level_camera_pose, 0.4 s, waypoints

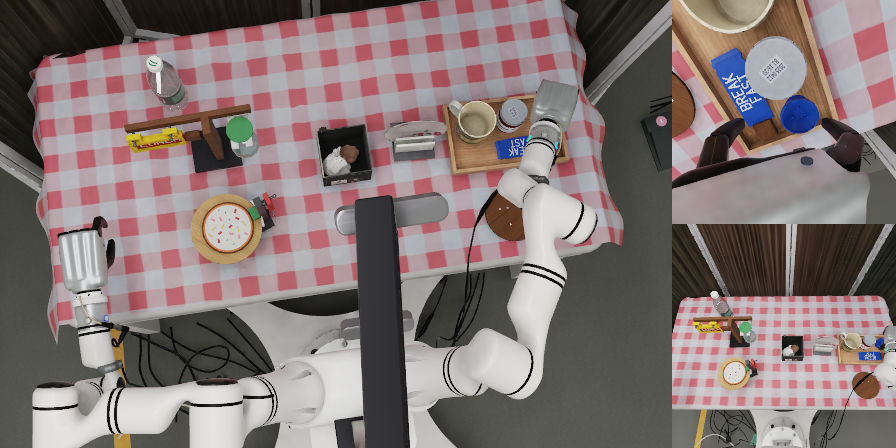R 432 1707 534, 2 100 2, 27 -2 96, 76, tips 3 54 131, 4 146 138, -8 89 82, -26 88 79, -46 93 78. L -441 1598 254, 17 81 55, -21 -52 83, 25, tips -3 71 131, -1 119 138, 9 85 83, 27 86 78, 45 93 75. Camera 1814, 0 99 17, 100 0 0
R608927384502600502527498596076t500500500i500500500m500500500r500500500l500500500 L390900314517581555479448583025t500500500i500500500m500500500r500500500l500500500

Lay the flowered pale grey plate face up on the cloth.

R571919377495598518505482598083 L390900314517581555479448583030
